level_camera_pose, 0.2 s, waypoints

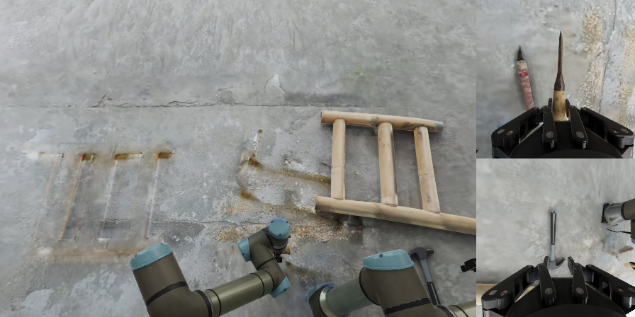R 737 1287 258, -28 96 -3, -95 -28 -9, 45. L 66 1457 374, 0 100 0, -5 0 100, 30. Camera 1530, -6 87 50, 100 7 0
R684822314472596497405472491045 L517864343500600500495500600030

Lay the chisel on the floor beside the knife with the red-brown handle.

L517875343500600500495500600000
